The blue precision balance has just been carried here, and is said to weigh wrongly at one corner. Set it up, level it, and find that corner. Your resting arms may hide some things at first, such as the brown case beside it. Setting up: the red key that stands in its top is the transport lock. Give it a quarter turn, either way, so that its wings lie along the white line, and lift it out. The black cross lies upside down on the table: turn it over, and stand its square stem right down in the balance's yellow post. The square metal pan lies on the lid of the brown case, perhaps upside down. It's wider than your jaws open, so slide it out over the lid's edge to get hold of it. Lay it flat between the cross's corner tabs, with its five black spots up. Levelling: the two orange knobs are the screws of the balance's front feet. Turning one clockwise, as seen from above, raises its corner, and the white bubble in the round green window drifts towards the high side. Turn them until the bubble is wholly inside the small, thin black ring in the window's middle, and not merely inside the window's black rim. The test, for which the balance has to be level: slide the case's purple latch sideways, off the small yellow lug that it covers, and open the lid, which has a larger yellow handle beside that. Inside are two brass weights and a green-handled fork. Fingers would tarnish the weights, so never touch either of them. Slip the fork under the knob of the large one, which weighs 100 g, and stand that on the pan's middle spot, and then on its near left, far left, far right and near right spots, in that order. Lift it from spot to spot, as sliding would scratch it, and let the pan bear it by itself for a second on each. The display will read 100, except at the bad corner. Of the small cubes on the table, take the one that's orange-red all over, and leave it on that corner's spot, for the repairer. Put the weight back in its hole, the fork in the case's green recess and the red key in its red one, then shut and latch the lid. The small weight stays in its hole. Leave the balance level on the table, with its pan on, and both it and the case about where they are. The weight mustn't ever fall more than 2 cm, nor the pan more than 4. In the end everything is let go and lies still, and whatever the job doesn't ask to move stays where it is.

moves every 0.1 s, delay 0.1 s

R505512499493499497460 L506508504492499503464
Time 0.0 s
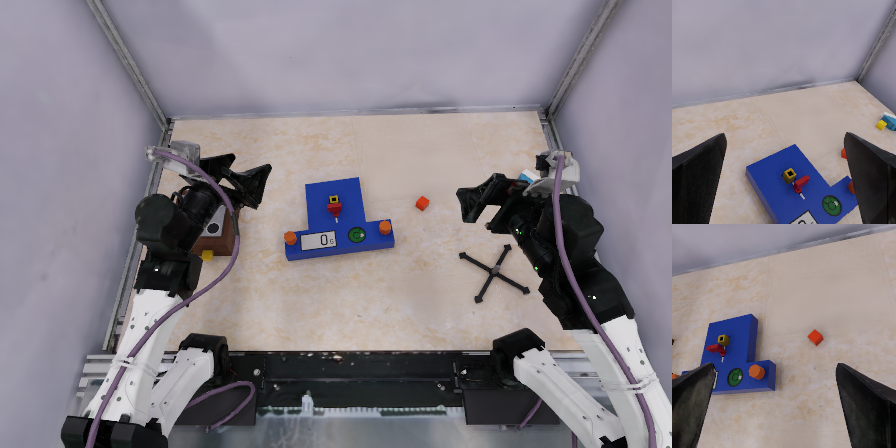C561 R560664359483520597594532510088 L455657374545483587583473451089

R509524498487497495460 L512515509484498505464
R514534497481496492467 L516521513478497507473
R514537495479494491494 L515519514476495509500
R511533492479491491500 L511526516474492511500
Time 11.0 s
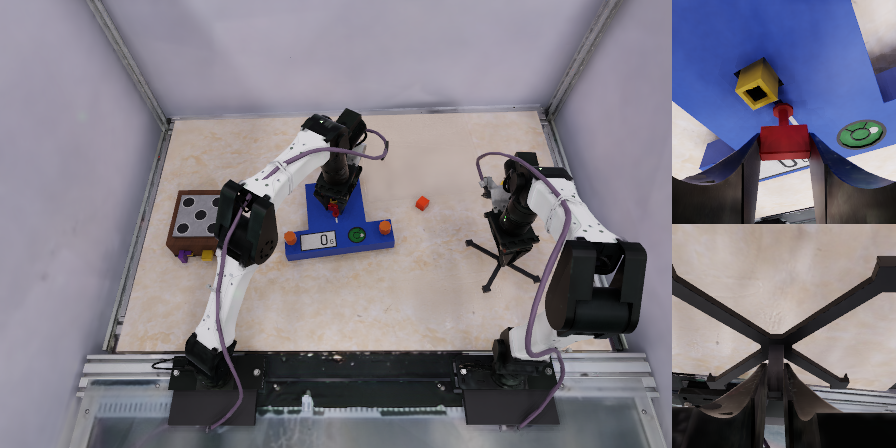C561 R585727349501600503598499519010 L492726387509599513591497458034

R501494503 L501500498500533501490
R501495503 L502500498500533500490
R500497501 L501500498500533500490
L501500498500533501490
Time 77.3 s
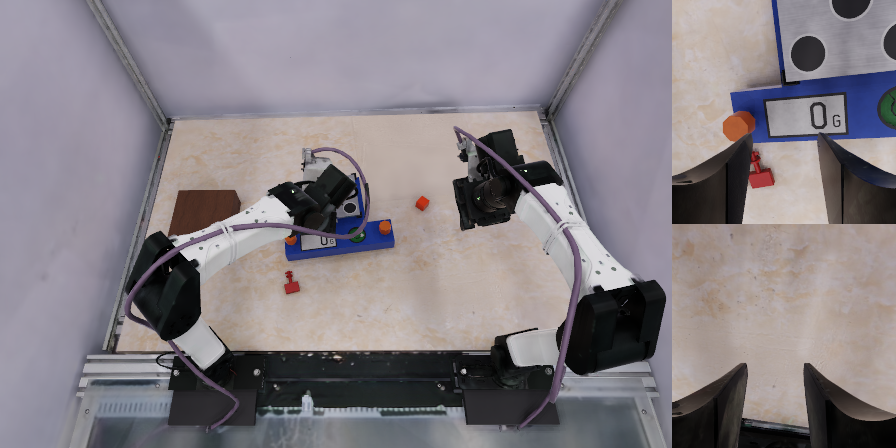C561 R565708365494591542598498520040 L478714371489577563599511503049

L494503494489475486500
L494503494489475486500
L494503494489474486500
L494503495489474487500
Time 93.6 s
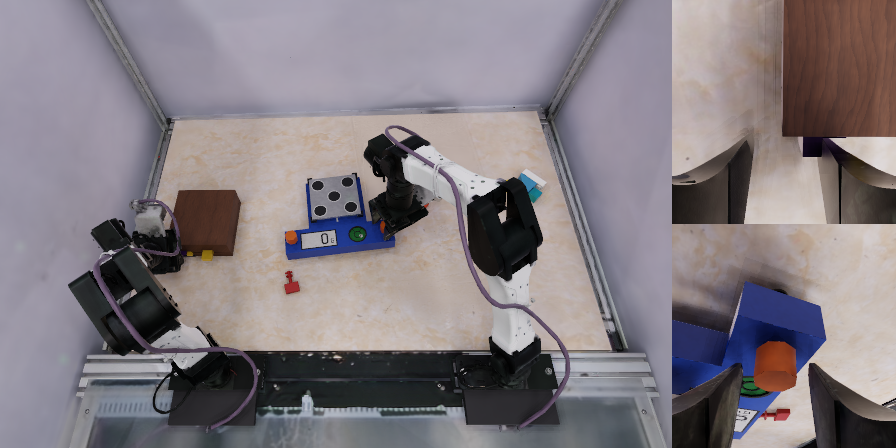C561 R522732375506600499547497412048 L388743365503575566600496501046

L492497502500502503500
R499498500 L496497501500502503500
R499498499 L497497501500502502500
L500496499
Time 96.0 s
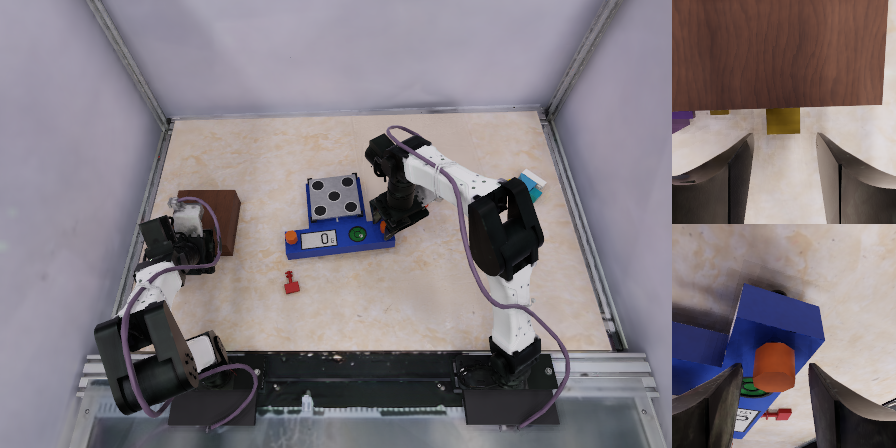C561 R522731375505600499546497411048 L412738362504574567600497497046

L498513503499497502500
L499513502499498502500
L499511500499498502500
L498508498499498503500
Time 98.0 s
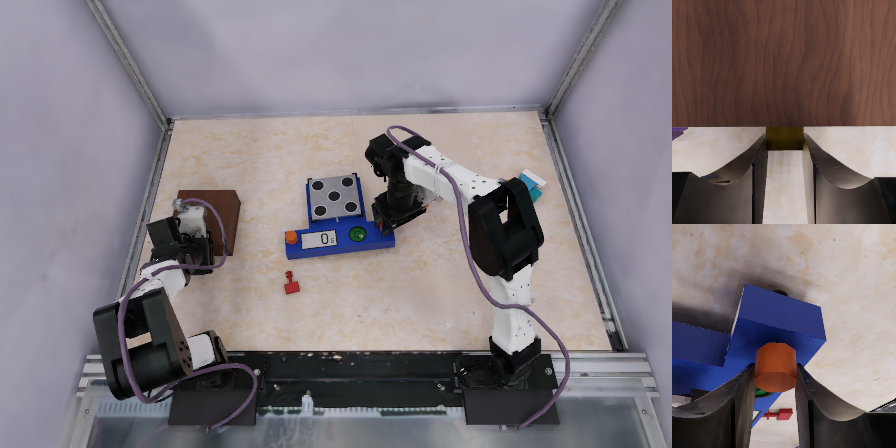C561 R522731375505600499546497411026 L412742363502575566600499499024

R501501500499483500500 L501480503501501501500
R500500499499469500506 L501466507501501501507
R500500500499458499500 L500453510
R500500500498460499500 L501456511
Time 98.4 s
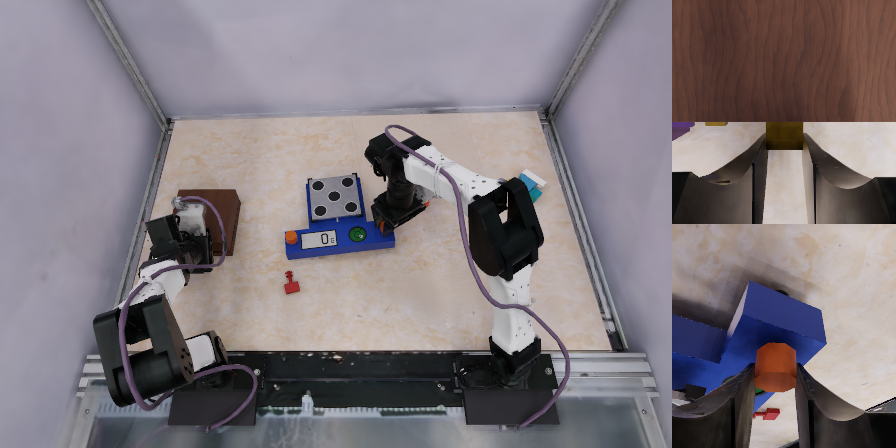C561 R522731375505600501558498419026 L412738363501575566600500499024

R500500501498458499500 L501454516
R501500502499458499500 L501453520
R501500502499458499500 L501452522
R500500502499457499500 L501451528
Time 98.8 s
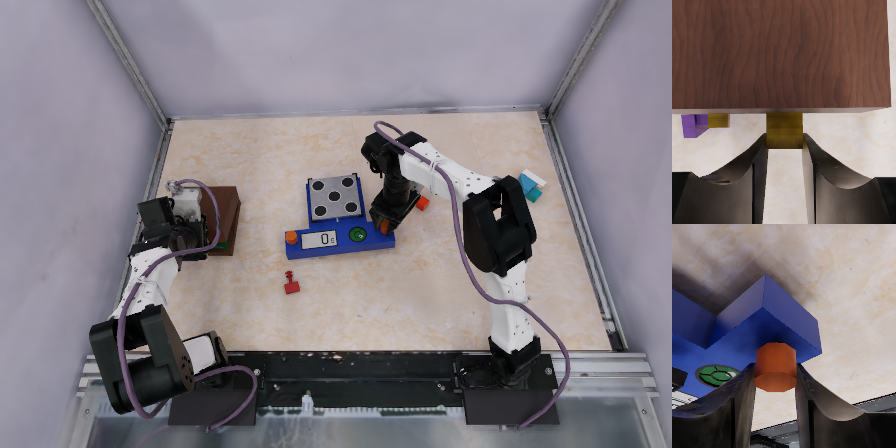C561 R522731374504600501583497445026 L412727366501576565600500499024

R500500503499457499500 L501454531
R500501503499457499500 L501457533
R499501503499456499500 L501458538
R499501503499455499500 L500460542
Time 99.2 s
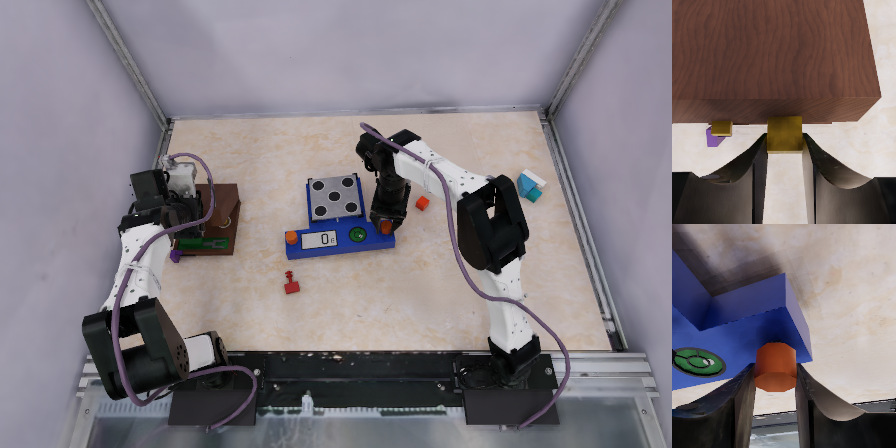C561 R521731374503600501598497479026 L412715374501576565600500499024

R499500503499456499500 L501463544
R498501504499455499500 L501468547
R498501504499455499500 L501472549
R497501504499456499500 L501477548
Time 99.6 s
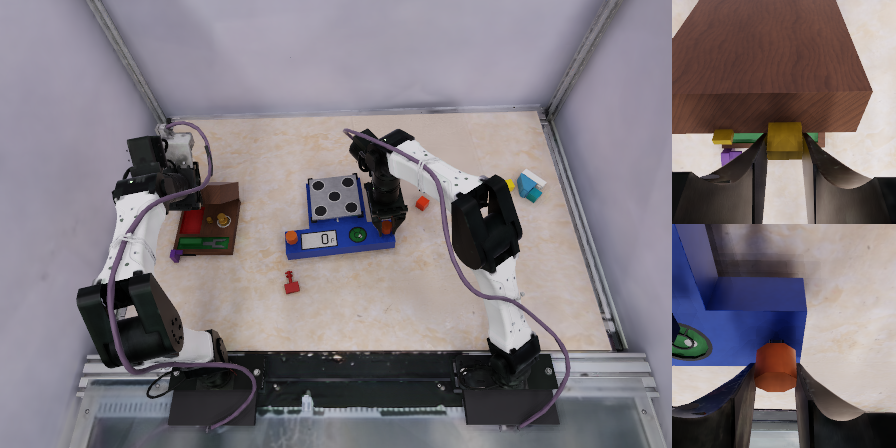C561 R521731373503600501598497518026 L412705386501575566600500499024

R497501504499455500500 L501483548
R497501504499453500500 L501489547
R496501504499456500500 L501493542
R496501503499457500500 L501498537
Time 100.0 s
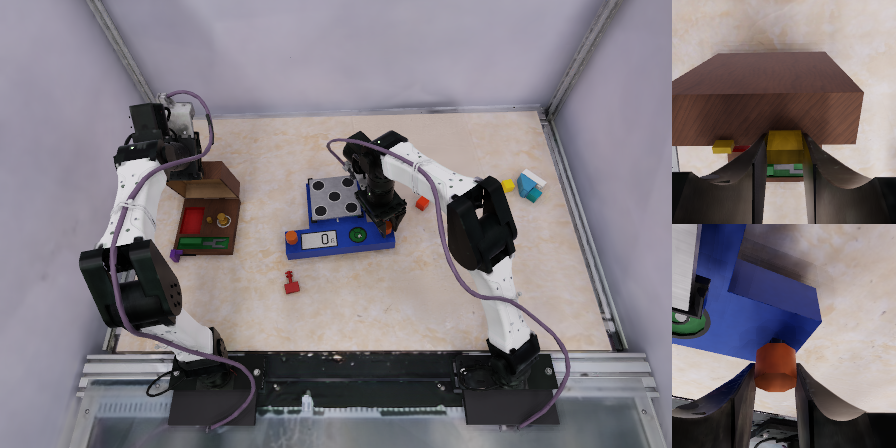C561 R522731372502600501584498555026 L413699402501573568600500499024

R495501503499460500500 L501501529
R495501503499463500500 L501503523497500500500
R495501503499468500500 L501504518497500500500
R495501503499475500500 L501503512496500500500
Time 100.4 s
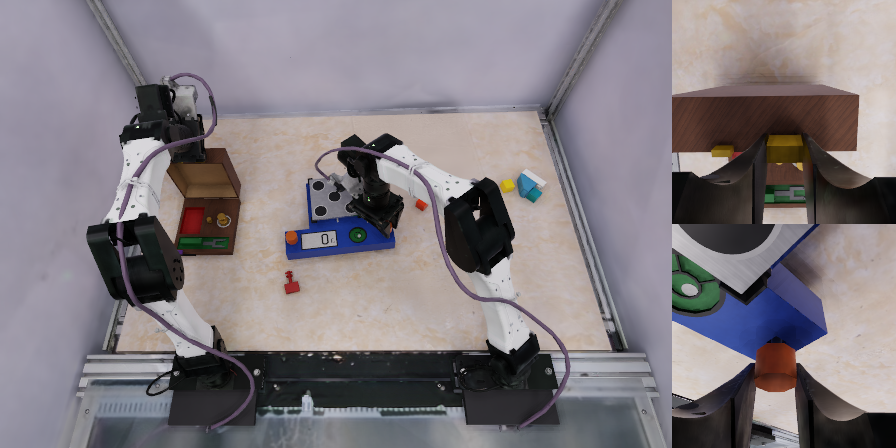C561 R522731372502600501560498580026 L413699412501573568600500499024

R495501502500477501500 L501504510496500500500
R494501502500478501500 L501504508497500500500
R495502502500477501500 L501504509
R494501502500477501500 L501505509
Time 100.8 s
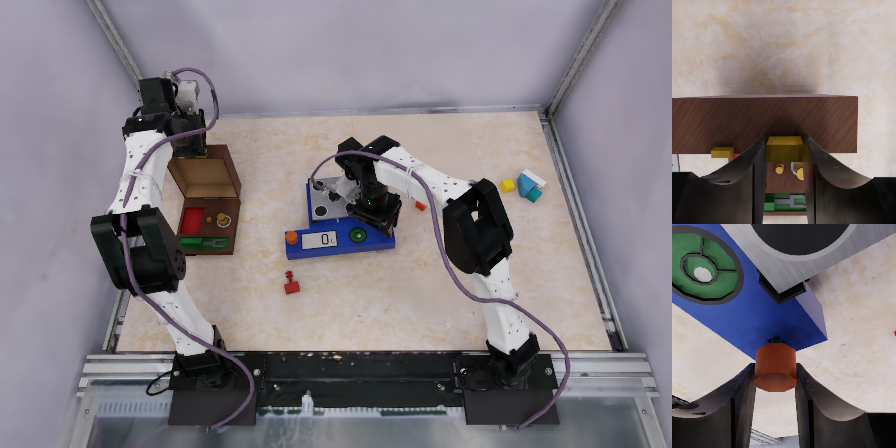C561 R522731372502600500543499590026 L413699415501573568600500499024

R494501502500477501500 L501505510
R494501502500477502500 L500505511
R494501502500482502500 L501505507
R494501502500471502500 L501504504
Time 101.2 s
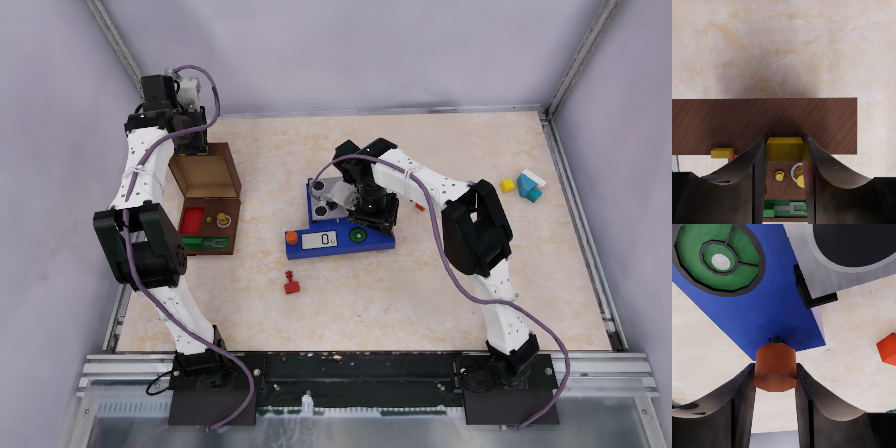C561 R523731372503600500525500597026 L414700418501573568600500499024

R494501502500459503500 L500503501
R494501502500464503500 L500503501
R494501502499474502500 L501503501
R494501501499486502500 L501503500
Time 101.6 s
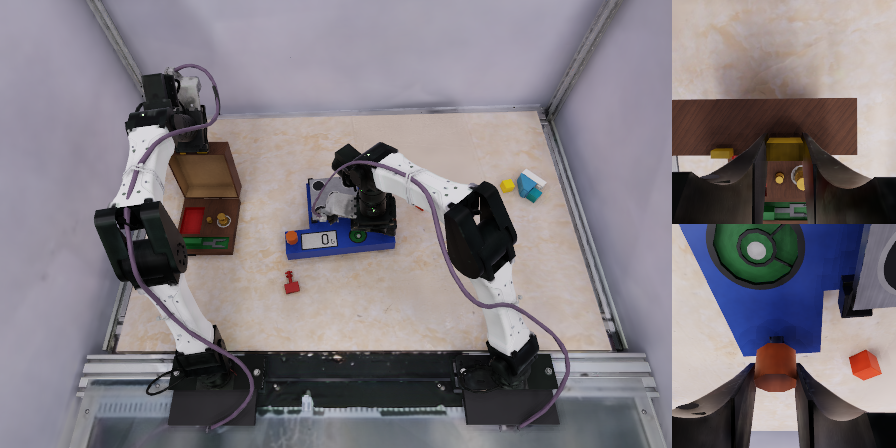C561 R523731372502600500498500600026 L414700419501574568600500499024

R494501501499492502500 L500503499
R494501501500494502500 L500502498
R494501501500496502500 L500502498
R494501501500497502500 L501502498
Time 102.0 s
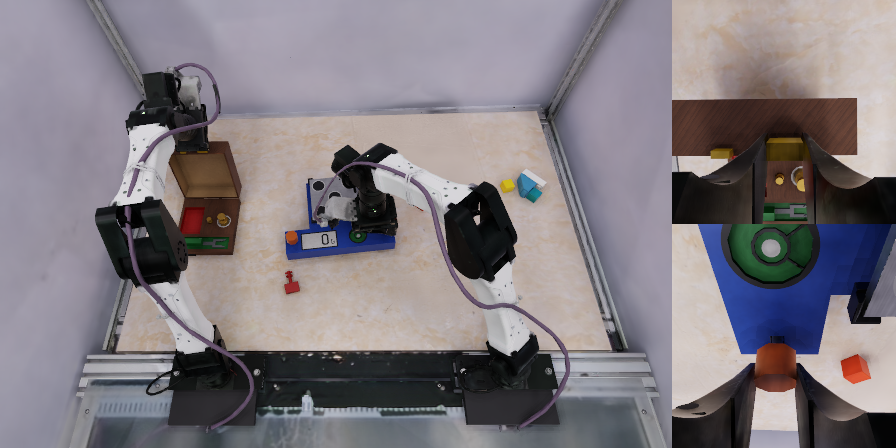C561 R523731371502600500490501600026 L414700419501574567600500499024

R494501501500498502500 L500502497
R494501501 L500502497
R494501501 L500502497
R495501500 L500502497
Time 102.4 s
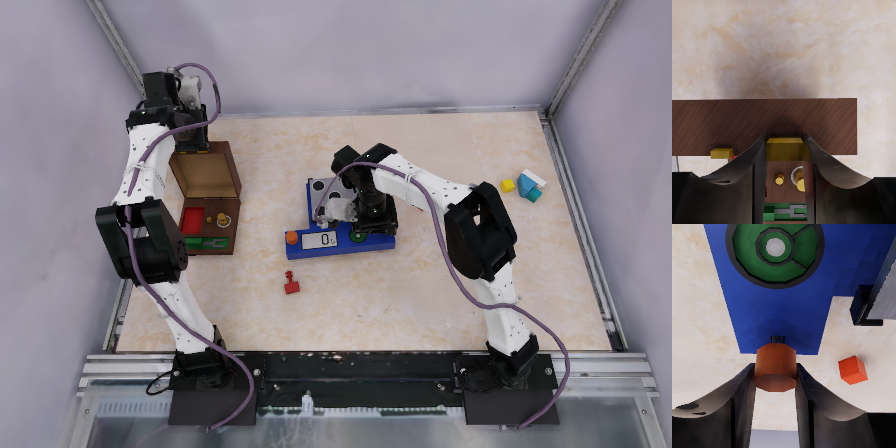C561 R523731371503600499488501599026 L414700419501574567600500499024

R495500499 L500502497
R496500499 L500502497
R496500499 L500502497
R496500499 L500502498
R496500499 L501502498
R496500499 L501502498
R497500500 L501502498
R497500500 L500502498
R497500500 L500502498
R497500500 L501502498
R497500500 L500502498
R497500501 L500502498
R498500501 L500502498
R498500501 L501502498
R498500501500500501521 L501502498499500500517
R498500501500500501521 L501502498499500500517
R500500501500500500517 L501501499499500500514
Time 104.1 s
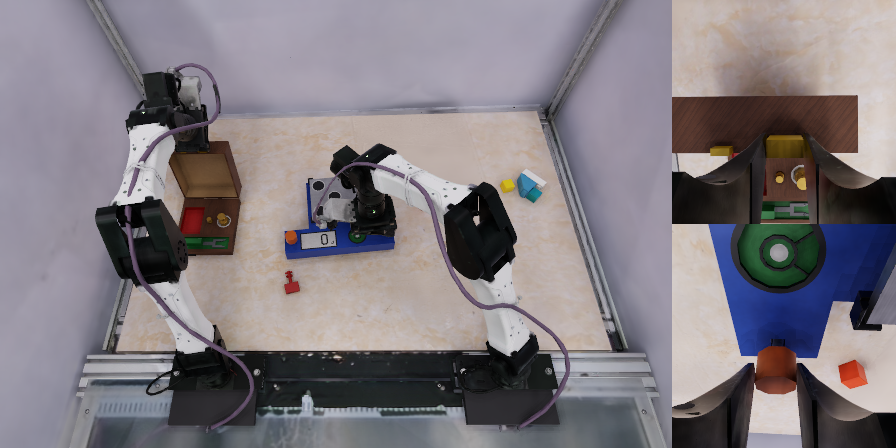C561 R520731371499600499487501599037 L413700419500574567600500499033

R511501503501501495500
R517501504501502493500
R516501503501502493500
R515501503501501494500
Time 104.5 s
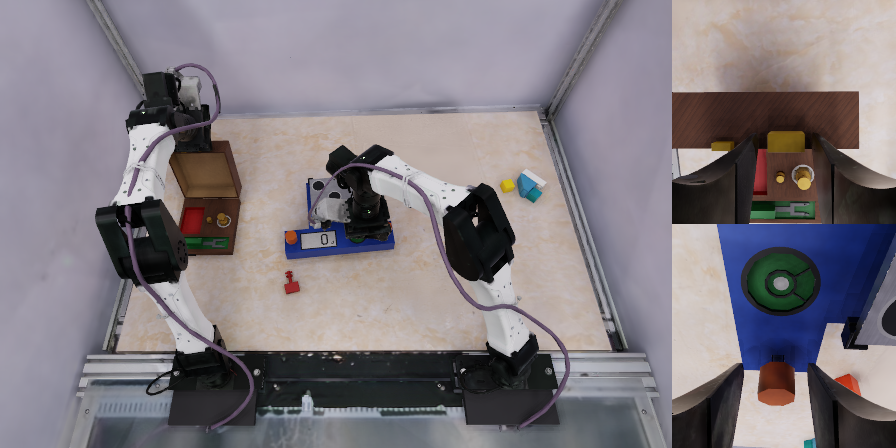C561 R517731371495600499486500599046 L413700419500574567600500499040

R513497502500501495500 L501498497
R510494501500501496500 L501495494
R507480499500503498500 L501484485
R504467499501505500500 L501472476
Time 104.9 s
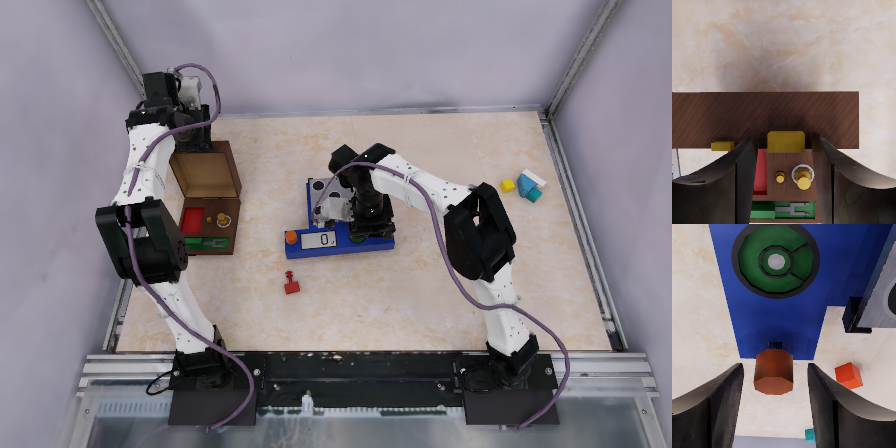C561 R521730371499600499487500599046 L413700419500575567600500499040

R505467498502511503500 L500465469500495499500
R508473496503517504500 L499461467500490498500
R512480494504521505500 L496461479505483499500
R513478494506524507500 L494463489508476500500
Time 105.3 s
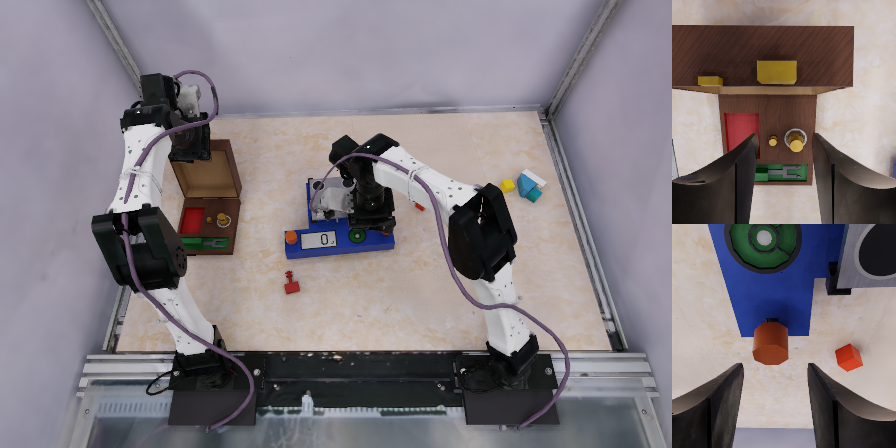C561 R521724372499600501496499600046 L415699408500582558600498502040

R514478493507524508500 L493468494509472500500
R512479495508525509500 L492474496509470500500
R512482497508525510500 L490479495508469500500
R512484498508526510500 L488481494508468500500
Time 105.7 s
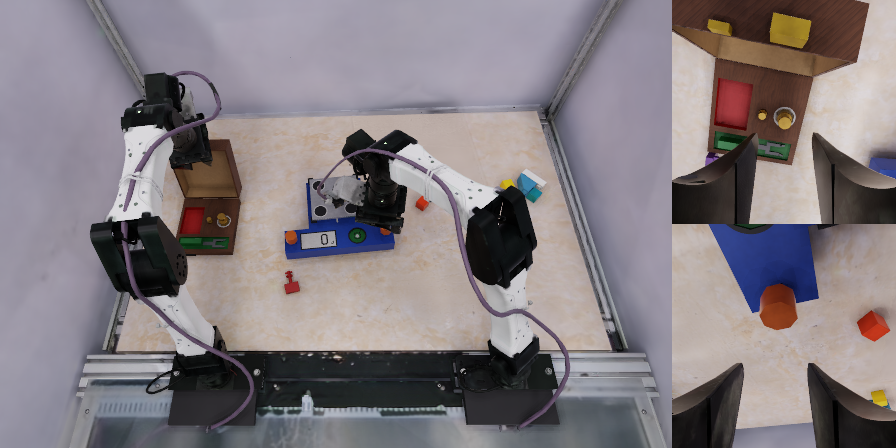C561 R526719370496600506518495598046 L416696402490584553597497523040

R514485498508526510500 L488483493509467500500
R515485497508525510500 L488485492509467501500
R516485497508525510500 L488488491510467501500
R517485497509525510500 L489489492510467501500
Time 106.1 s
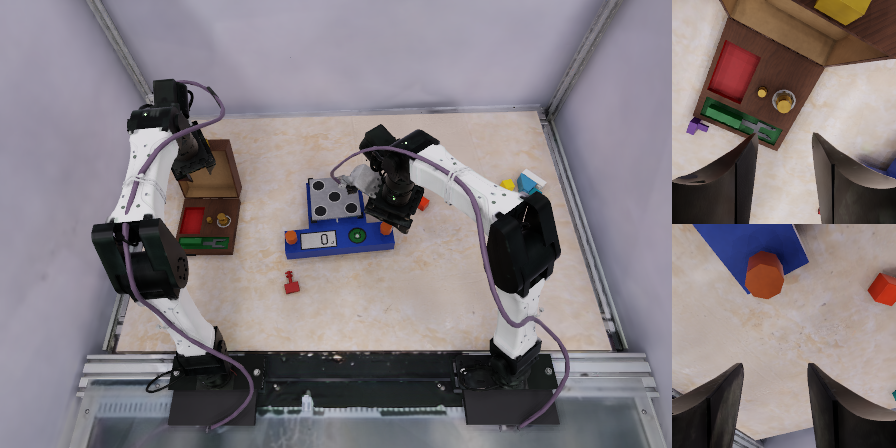C561 R531716369493599512541492591046 L415699396477587543588499548040

R518486497509525510500 L488493491510467502500
R520487497509525510500 L488496492510467502500
R521488498509525510500 L488501491510467502500
R523489498509525510500 L488503491510467502500
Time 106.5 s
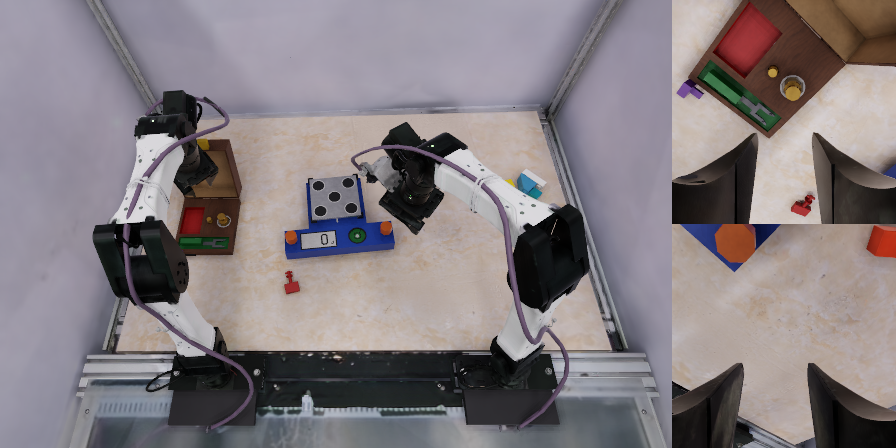C561 R538713367490598519562491578046 L415704390467589532572501570040

R524490498509525510500 L488507491510467502500
R525491498509525510500 L488509491510468503500
R526491498509525509500 L489515491510468503500
R527492498509524509500 L489518491510468503500
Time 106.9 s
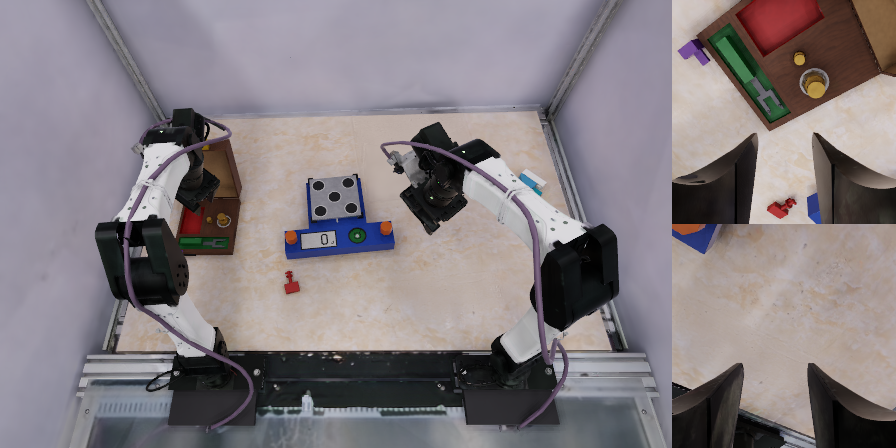C561 R547711365490596527579492560046 L414713382461591517550505586040

R526493497509523509500 L489520494510469503500
R523495498508520508500 L489517499511472504500
R519496499508517507500 L488513504513476504500
R509497502506511506500 L488505512513483505500
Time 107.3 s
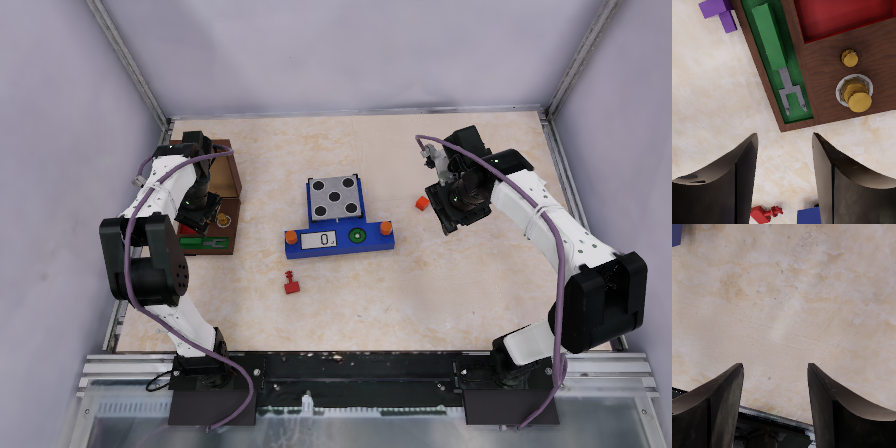C561 R556709363492594533591494541046 L415723374459591502527510596040

R507499502506509505500 L488504514513485505500
R506499503505507505500 L487502517513487505500
R507500501505507505500 L487505514512488505500
R506498502506507505500 L487505513511489505500
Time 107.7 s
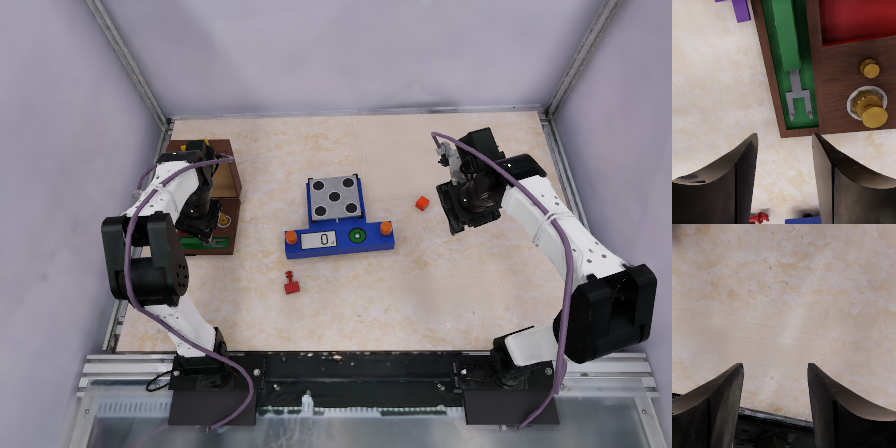C561 R560708363493593536595495532046 L415727372459591498516509598040

R503498502506505504500 L487503514511490505500
R502498502506505504500 L486502516511491505500
R502499503505504504500 L486502516510491505500
R503500502505504504500 L486503515510491505500
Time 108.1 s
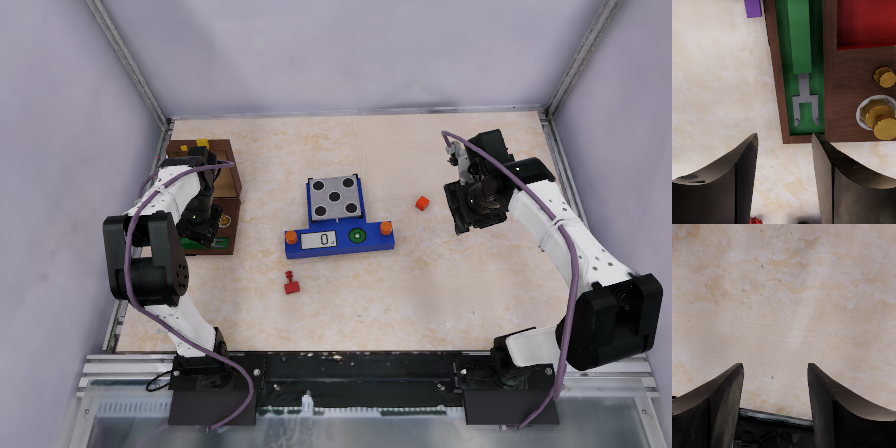C561 R563708362494592538596496526046 L415730370460591496509509599040

R502499503505504504500 L486503514509492505500
R500499503505503504500 L487503514508493505500
R498499504505502503500 L487500516508495505500
R497500504504501503500 L487498517509496505500
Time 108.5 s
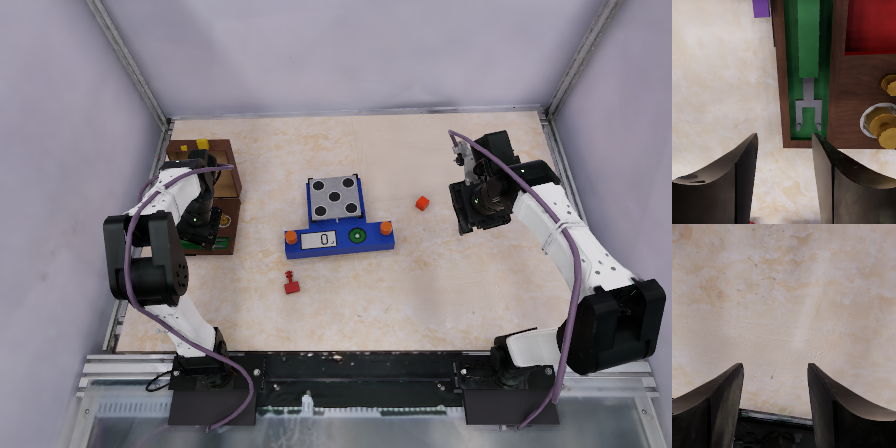C561 R565708362495592539597496523046 L415731370460591494505508600040

R496500503504500503500 L487498517509496505500
R496500503504500503500 L487497517509496505500
R497500503504500503500 L487497517509496505500
R497499504503500502500 L488497515508497505500
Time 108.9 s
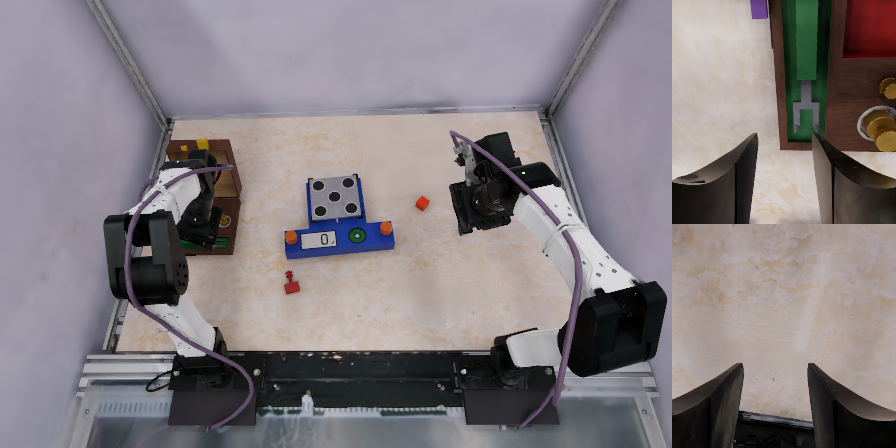C561 R564708362494591540597497522046 L415732371459591495503507600040

R498499503 L491497512506498504500
R499500502 L495497508504499503500
L498498504
L499498502
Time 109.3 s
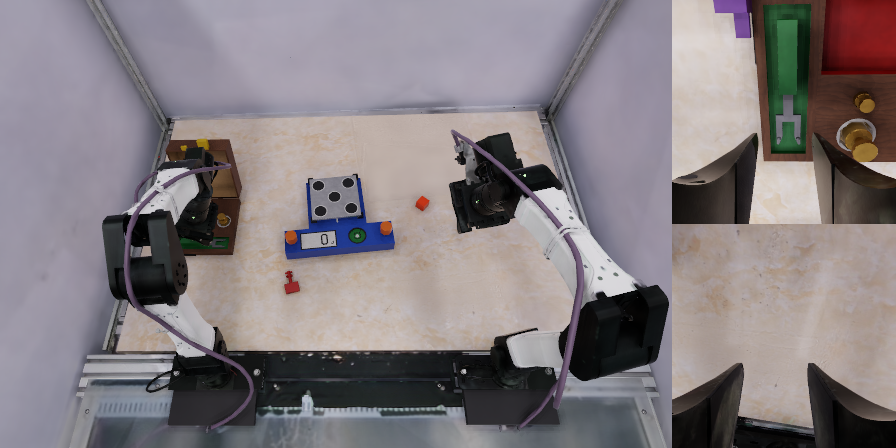C561 R564707363493590543598498522046 L412732374456590499501501600040

hold
hold
hold
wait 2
L501505499500501499488
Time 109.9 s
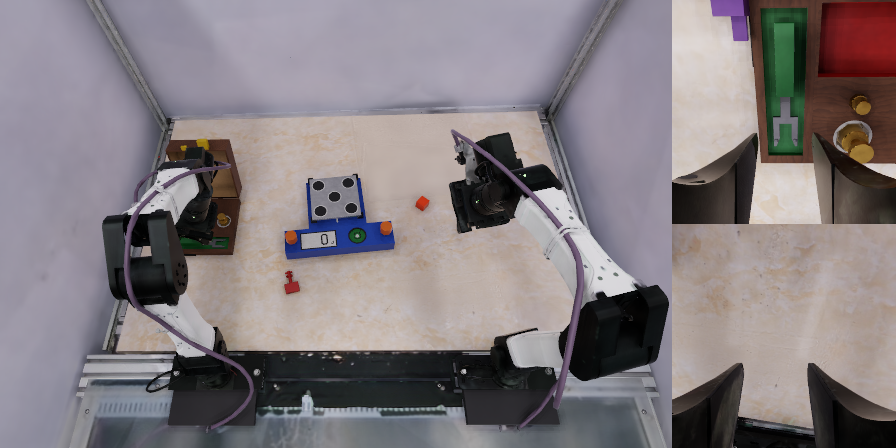C561 R564707363492590543598498522046 L412731374455589500501501600040

L501510499500500499488
L501515498500500499491
L501517498
L501517498
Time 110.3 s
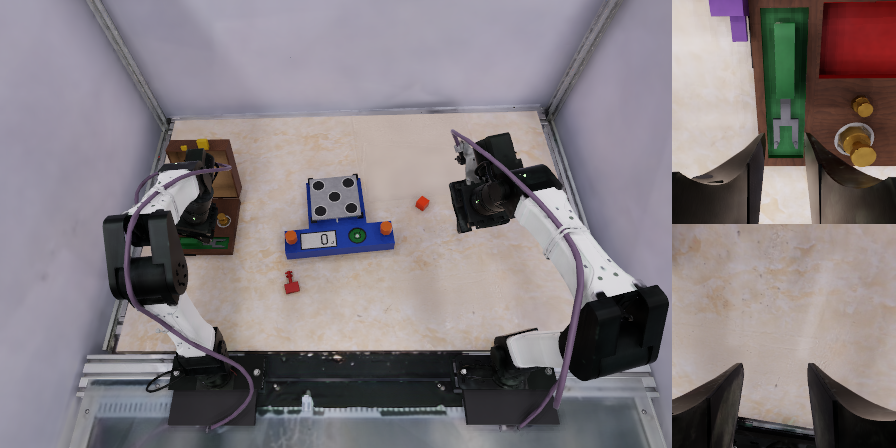C561 R564707363492590543598498522046 L412733374455589500501501600029

L500513500
L500514500
L500515499
L501517498499500499500
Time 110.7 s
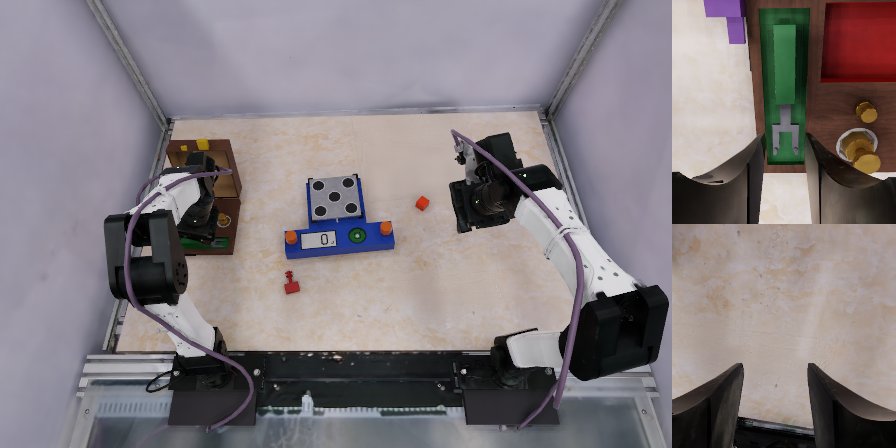C561 R564707363492590543598498522046 L412735374455589501500499600029

L501517497
L501514498
L501511499
L501509499
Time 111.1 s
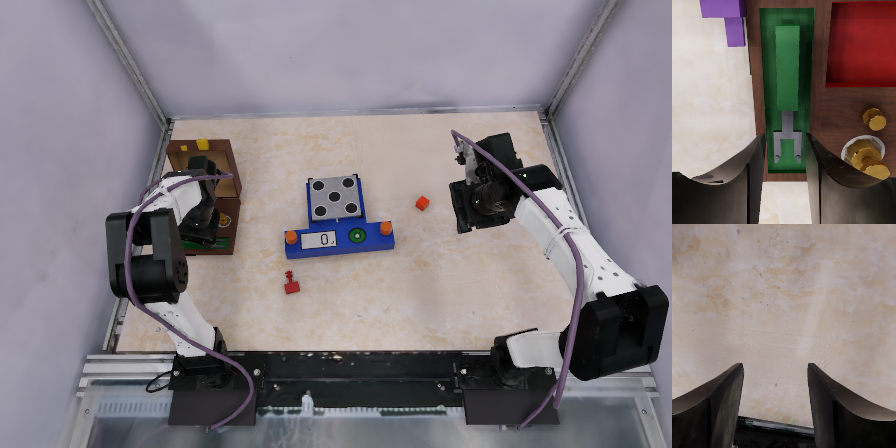C561 R564707363493590543598498522046 L412738374455589501500499600029

L501508498
L501508497
L501508497
L501507497
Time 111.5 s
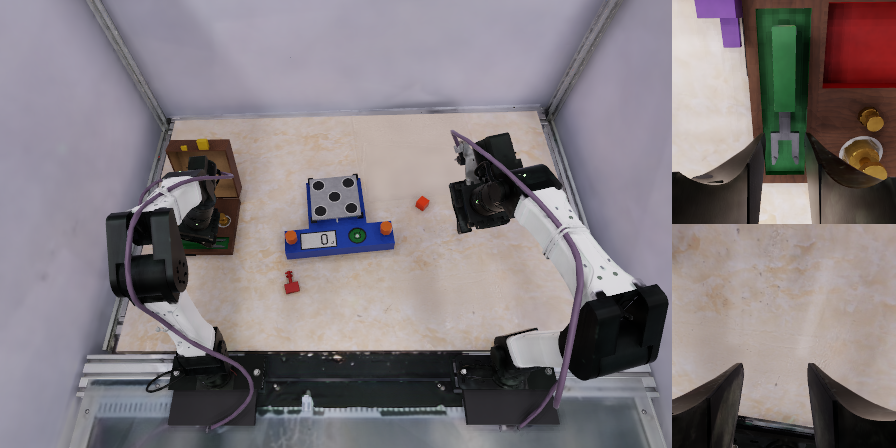C561 R564708363493590542598498522046 L412738374455589501500499600029

L501504498
L501502500
L502500500
hold
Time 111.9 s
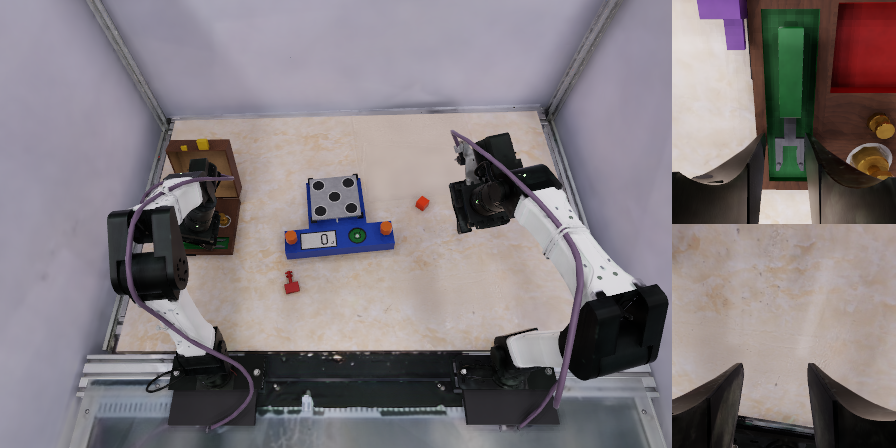C561 R564708363493590542598498522046 L411740373455590500500500600029

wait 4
L501494500
L501488500
L500473500499502499500
L500458501499505498500
